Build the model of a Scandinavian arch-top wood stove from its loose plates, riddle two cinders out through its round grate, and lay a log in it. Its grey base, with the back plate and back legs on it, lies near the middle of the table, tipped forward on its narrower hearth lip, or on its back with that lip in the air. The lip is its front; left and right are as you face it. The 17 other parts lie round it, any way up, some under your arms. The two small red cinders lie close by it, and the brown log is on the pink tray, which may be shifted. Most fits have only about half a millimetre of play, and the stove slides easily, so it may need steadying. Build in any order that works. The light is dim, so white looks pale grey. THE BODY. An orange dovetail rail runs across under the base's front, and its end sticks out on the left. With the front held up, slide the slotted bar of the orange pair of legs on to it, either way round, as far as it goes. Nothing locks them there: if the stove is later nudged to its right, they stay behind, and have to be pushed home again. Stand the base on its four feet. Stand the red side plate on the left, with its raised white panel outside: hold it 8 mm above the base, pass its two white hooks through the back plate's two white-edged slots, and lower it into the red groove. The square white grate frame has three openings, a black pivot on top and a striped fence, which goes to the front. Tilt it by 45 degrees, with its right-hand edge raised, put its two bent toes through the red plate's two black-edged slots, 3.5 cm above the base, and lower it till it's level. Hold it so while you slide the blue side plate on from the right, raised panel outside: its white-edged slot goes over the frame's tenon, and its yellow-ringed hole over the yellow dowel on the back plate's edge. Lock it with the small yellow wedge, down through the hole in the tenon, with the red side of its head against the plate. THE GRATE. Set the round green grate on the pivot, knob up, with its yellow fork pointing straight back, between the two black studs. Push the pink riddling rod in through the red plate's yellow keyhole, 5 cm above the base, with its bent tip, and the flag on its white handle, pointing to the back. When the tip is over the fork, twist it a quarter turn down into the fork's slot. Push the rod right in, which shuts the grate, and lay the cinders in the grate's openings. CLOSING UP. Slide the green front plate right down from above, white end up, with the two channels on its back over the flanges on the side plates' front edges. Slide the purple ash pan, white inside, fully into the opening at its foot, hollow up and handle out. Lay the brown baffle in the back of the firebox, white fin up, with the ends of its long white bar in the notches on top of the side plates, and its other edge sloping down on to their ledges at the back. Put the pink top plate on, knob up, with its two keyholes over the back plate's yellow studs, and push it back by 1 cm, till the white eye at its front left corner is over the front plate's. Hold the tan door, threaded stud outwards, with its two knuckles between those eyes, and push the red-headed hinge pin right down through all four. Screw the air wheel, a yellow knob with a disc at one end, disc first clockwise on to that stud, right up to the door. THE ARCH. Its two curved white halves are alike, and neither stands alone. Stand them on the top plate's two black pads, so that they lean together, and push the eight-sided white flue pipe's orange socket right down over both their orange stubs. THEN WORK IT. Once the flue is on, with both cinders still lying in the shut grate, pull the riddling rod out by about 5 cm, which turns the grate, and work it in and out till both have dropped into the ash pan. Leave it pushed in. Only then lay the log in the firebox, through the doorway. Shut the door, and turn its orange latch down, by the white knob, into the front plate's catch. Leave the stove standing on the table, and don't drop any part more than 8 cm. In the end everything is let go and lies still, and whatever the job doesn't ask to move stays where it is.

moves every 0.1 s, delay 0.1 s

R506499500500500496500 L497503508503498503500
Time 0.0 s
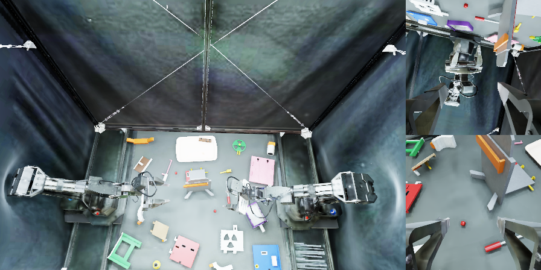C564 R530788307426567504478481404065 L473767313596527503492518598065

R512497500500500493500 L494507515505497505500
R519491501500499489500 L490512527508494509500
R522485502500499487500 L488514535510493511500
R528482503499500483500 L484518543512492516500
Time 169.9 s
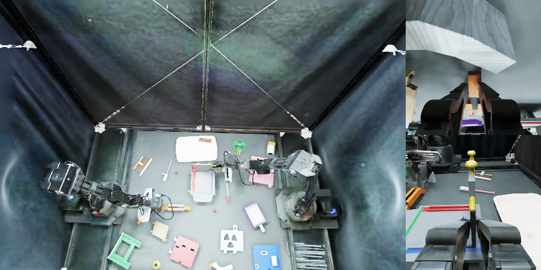C564 R512796345405530499499496400006 L460815305563577497504500600020

R503509498 L498502502500499501513
R503509498 L498503501
R503509498 L498502502
R504509498 L498502501
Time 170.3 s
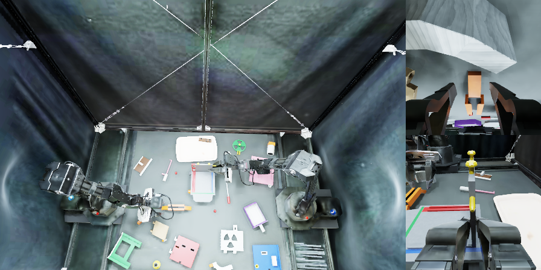C564 R512796345405531499499496400006 L460815305563577497503501600043

R504509498 L499502501
R503509498 L499502502
R503509498 L499502501
R503509498 L498502501
R503509498 L498502501
R504509498 L499502502
R503509498 L499502501
R503509497 L499502501
R503509498 L499502502
R503509498 L498502501
R504509498 L498502501
R503509498 L498502501
R503509498 L499502502
R503509498 L499502501
R503509498 L497500501502500500500
R503509498 L496499501
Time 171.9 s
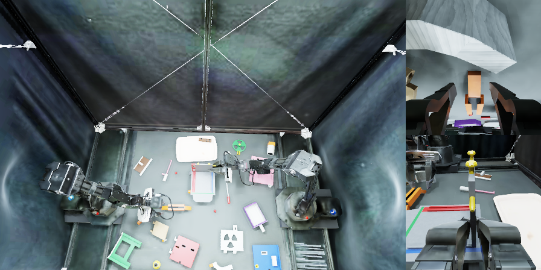C564 R512796345405531499499496400006 L460815305563577498503500600043

R503509498 L495496500503500501500
R504509498 L492495499503501502500
R504509498 L491492498
R504509498 L490491498500499501500
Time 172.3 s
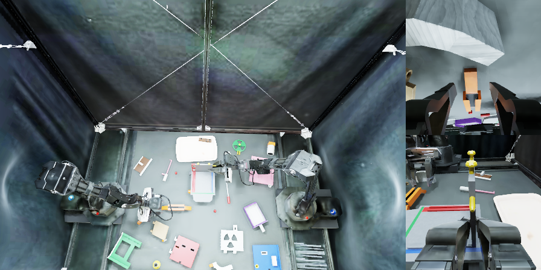C564 R512796345405531499499496400006 L459813306563577501505495600043

R503509498 L489491498498498501500
R503509498 L488492497496498502500
R503509498 L487493498493497501500
R504509498 L488493499491495500500
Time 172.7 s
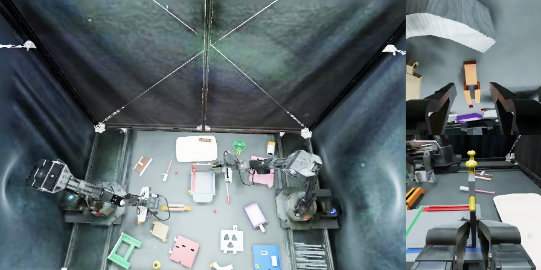C564 R512796345405531499499496400006 L457808305564577499506495600043

R504509498 L487490503486494496500
R503509498 L487486505481493492500
R503509498 L488482507480494492500
R503509497 L489487505486496497500
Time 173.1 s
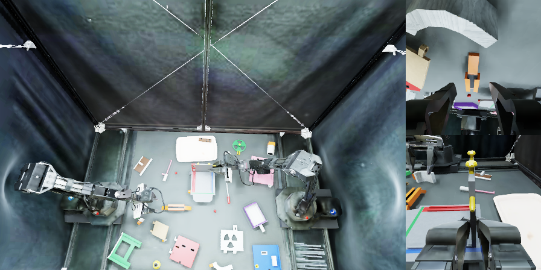C564 R512796345405531499499496400006 L455801307572569491498515599043

R504509498 L486487505487498499500
R504509498 L483483506489502506500
R503509498 L482479510489502513500
R504509498 L484479510495505520500
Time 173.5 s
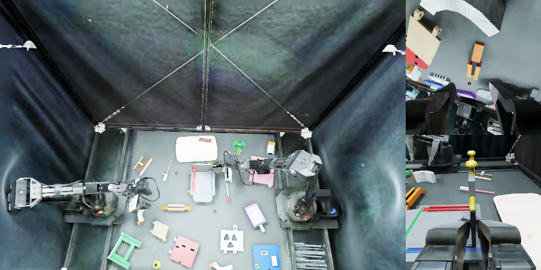C564 R512796345405531499499496400006 L451796308572567482496529595043

R503509498 L487480509499508523500
R503509498 L489484506503510524500
R504509498 L491486506504510525500
R504509498 L492488505506510524500
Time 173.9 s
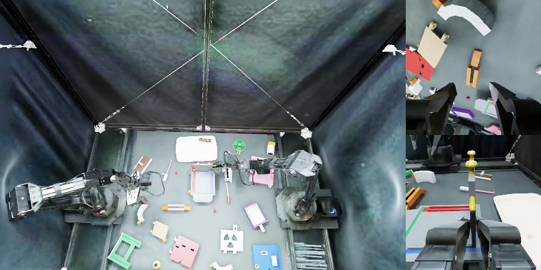C564 R512796345405531499499496400006 L446789311550583476495530595043

R503509498 L493487504508510524500
R503509498 L494487505510509523500
R503509498 L495487505512509522500
R503509497 L496489504512507518500
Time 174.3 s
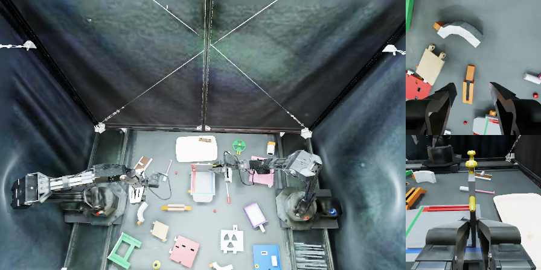C564 R512796345405531499499496400006 L442784313522596481498520598043

R503509498 L497491503511506514500
R503509498 L498493503509504511500
R503509498 L498494503508503509500
R504509498 L499495502506502507500
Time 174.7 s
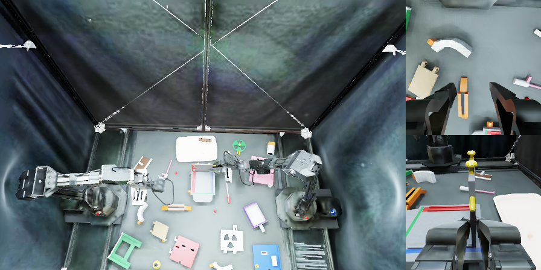C564 R512796345405531499499496400006 L440781314504600492501508600043

R503509498 L500496501505502505500
R504509498 L501498500503501503500
R504509498
R504509498 L501499499
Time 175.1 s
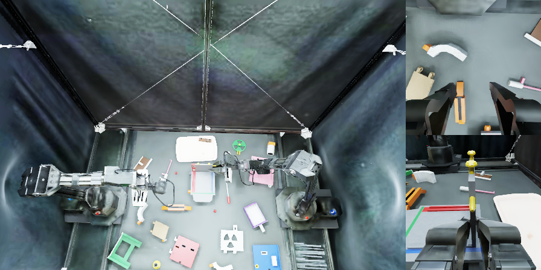C564 R512796345405531499499496400006 L440780315499600498503502600043

R503509498
R504509498 L501499498
R503509498 L502499498
R503509497 L502499498
R503509498 L502499499
R503509498
R503509497
R504509498
R503509498
R504509498
R503509498
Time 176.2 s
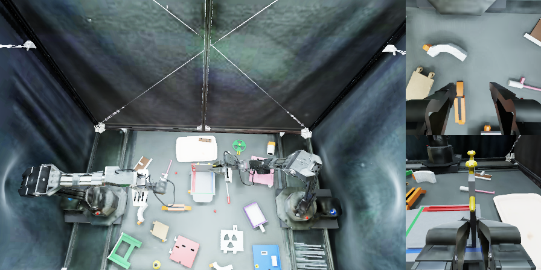C564 R512796345405531499499496400006 L440780315499600498503502600043

R503509498
R503509498
R504509498
R504509498 L503494497499499500500
R503509498 L506487495499498499500
R504509498 L505490496496494495500
R504509498 L503495496492491491500
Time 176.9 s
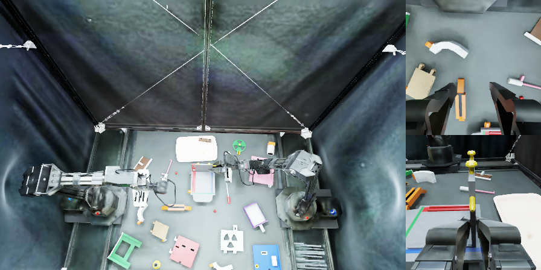C564 R512796345405531499499496400006 L442777313500600496501504600043

R503509498 L503497498489485487500
R503509498 L501500501488481486500
R504509498 L500502500488481486500
R503508498 L500503499488480486500
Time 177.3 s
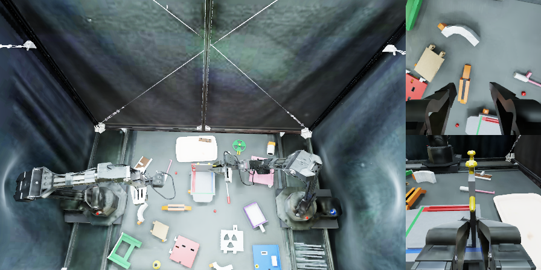C564 R512796345405531499499496400006 L443776312519597485484518597043

R503509497 L501503499488480485500
R504509498 L501502498488480485500
R504509498 L502503499488479485500
R503509497 L502503499489480484500
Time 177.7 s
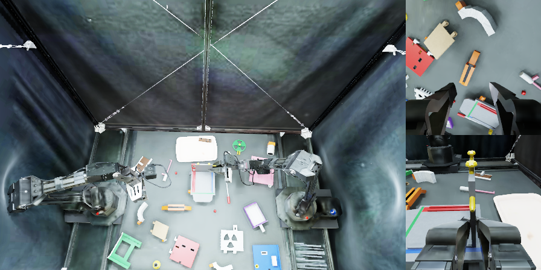C564 R512796345405531499499496400006 L444775311538590480469533589043

R503509498 L502504499489480484500
R504509498 L502503500489480484500
R503509498 L502503500489480484500
R504509498 L503503500489480483500
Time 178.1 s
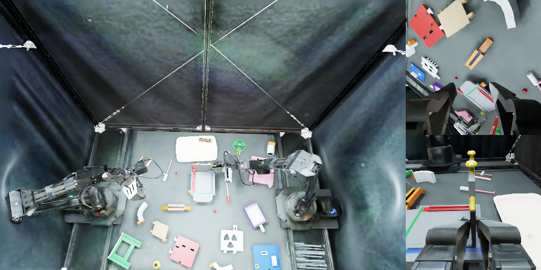C564 R512796345405531499499496400006 L446775310561577481459551576043

R503509498 L503504499489481483500
R503509498 L503504500489482482500
R503509498 L503504500488483482500
R503509498 L503504501487483483500
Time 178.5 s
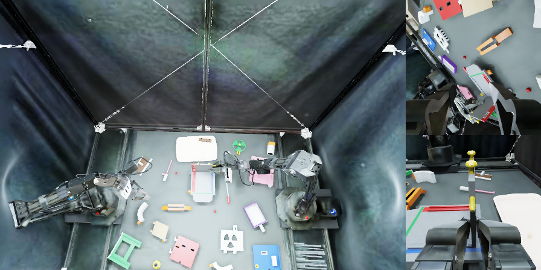C564 R512796345405531499499496400006 L448774309582556488459572556043

R504509498 L502505501486484483500
R504509498 L502504501485484484500
R503509498 L502505501482486485500
R503509498 L503505498480489486500
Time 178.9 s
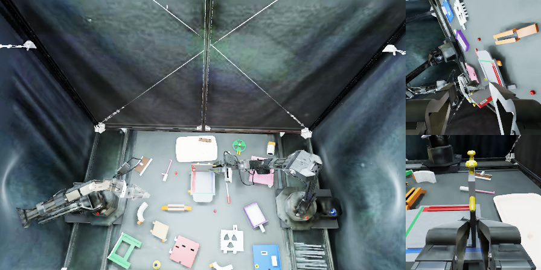C564 R512796345405531499499496400006 L449774309592539495466586537043

R503509498 L503506500478489490500
R504509498 L502506500477489492500
R504509498 L502507497475491495500
R504509498 L502508497474492497500
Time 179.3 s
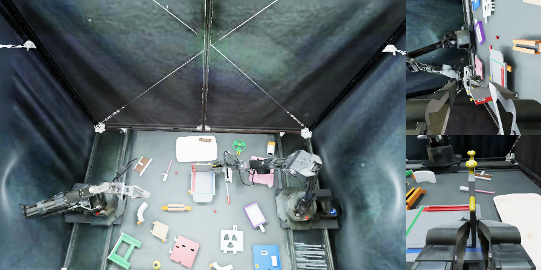C564 R512796345405531499499496400006 L451773307597522499478597504043

R504509498 L501509500484495500500
R503509498 L500511502492497502500
R503509498 L499512503498498503500
R503509497 L499511503499499503500
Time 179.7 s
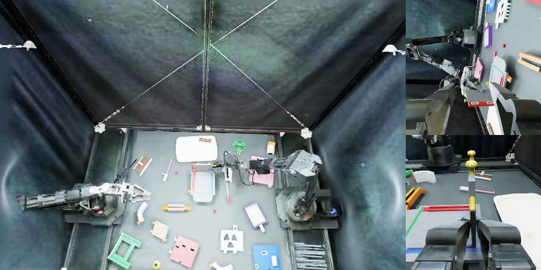C564 R512796345405531499499496400006 L452772306598519500481598489043

R503509498 L499511502500499503500
R504509498 L499511503500499504500
R504509498 L499512501501500504500
R503509498 L499511500501500503500
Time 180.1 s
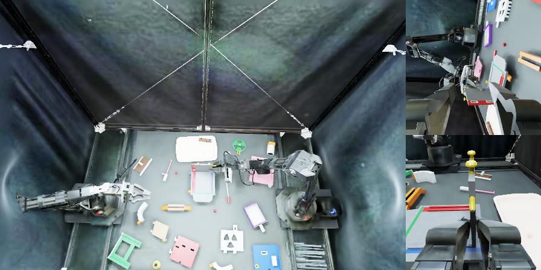C564 R512796345405531499499496400006 L452772307598520500481597489043

R503509497 L499510502500499503500
R503509498 L499511501500500503500
R503509498 L499511500500500503500
R503508498 L498511502500499504500
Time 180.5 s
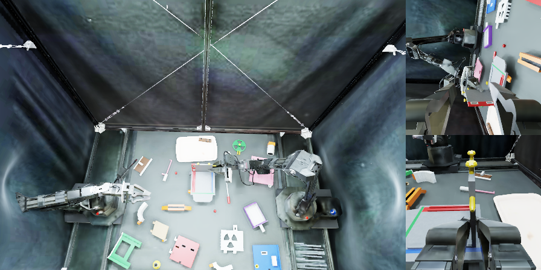C564 R512796345405531499499496400006 L452772306598519500481598489043

R503508498 L498511502501499504500
R504509498 L499510500501500503500
R504509498 L499508500
R504509498 L499508500
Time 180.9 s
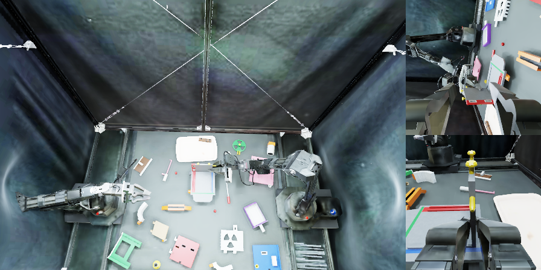C564 R512796345405531499499496400006 L452773307598520501480597488043

R503509498 L499509501
R503509498 L499509501
R503509498 L499509502501499503500
R504509498 L500510501492497504500
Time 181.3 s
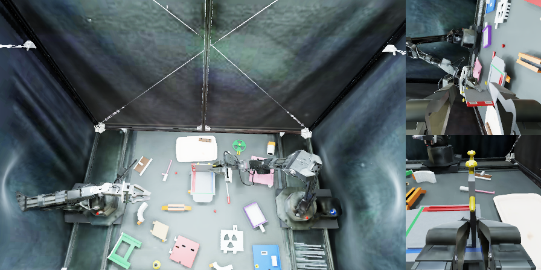C564 R512796345405531499499496400006 L452772306598520500480597488043

R504509498 L501510499483495504500
R503509498 L502510497478494505500
R503509498 L502510498476493507500
R504509498 L505512499477492507500
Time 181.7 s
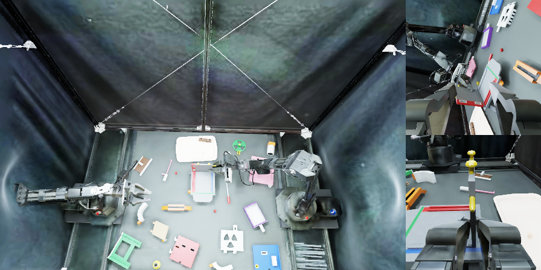C564 R512796345405531499499496400006 L452774305597523501479590461043

R504509498 L501507501487494508500
R504509498 L501505499487495510500
R503509498 L501506498483493513500
R503509498 L501507501477489515500
